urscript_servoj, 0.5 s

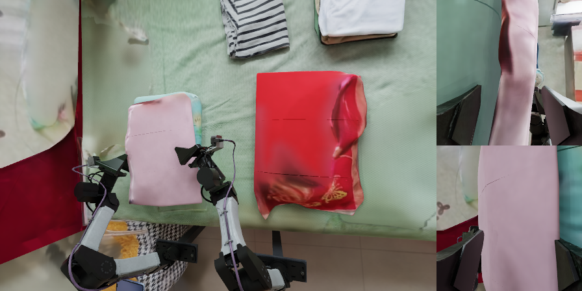R joints 31 123 72 42 -11 76, 475 132 151, 73 66 -16, 2 -26 -97, 74. L joints 40 112 59 35 60 -65, 439 383 164, 92 -36 -15, 7 -21 97, 75. Camera 461 -193 855, 4 26 -97, 1 -97 -26
servoj([0.5371, 2.1470, 1.2482, 0.7382, -0.1934, 1.3325]) # right
rq_move(38) # right
servoj([0.6917, 1.9566, 1.0369, 0.6140, 1.0460, -1.1356]) # left
rq_move(36) # left

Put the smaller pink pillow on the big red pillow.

servoj([0.5428, 2.1047, 1.2701, 0.7129, -0.2043, 1.3423]) # right
rq_move(148) # right
servoj([0.6634, 1.8826, 1.0734, 0.5406, 1.0795, -1.1419]) # left
rq_move(138) # left
